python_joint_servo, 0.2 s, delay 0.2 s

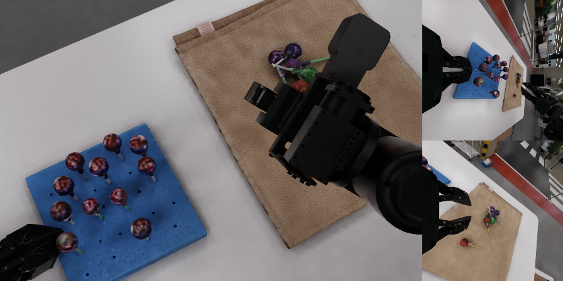R joints -24 -34 44 -111 -97 -14 -83, 508 -206 84, 54 -20 -82, -73 -59 -35, 33. L joints -19 40 -28 -86 10 16 -54, 491 147 27, 28 -73 -62, -94 -34 -3, 0. Camera 236 38 745, 36 -19 -91, -46 -89 0
right.servo_j([-0.421, -0.599, 0.771, -1.930, -1.697, -0.241, -1.452])
right.gripper.move(0.033)
left.servo_j([-0.340, 0.706, -0.481, -1.506, 0.175, 0.279, -0.934])
left.gripper.move(0.000)

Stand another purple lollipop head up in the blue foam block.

right.servo_j([-0.555, -0.647, 0.370, -1.471, -2.441, -0.015, -1.331])
left.servo_j([-0.330, 0.708, -0.492, -1.491, 0.165, 0.286, -0.929])
